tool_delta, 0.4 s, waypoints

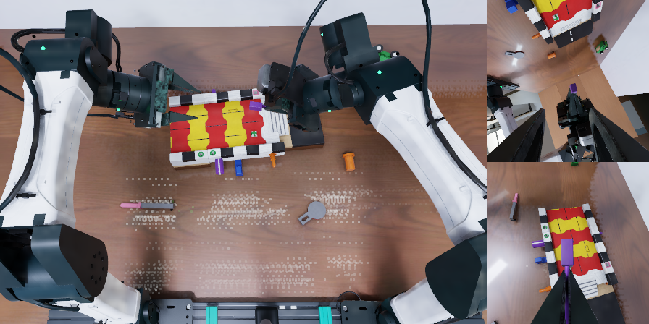R 38 563 322, -71 68 19, 13 -14 98, 4. L -102 525 308, 79 60 15, 9 -36 93, 45. Camera 794, -2 93 35, 100 2 0

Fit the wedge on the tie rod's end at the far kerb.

R517491534501503492496 L502500501502497486501
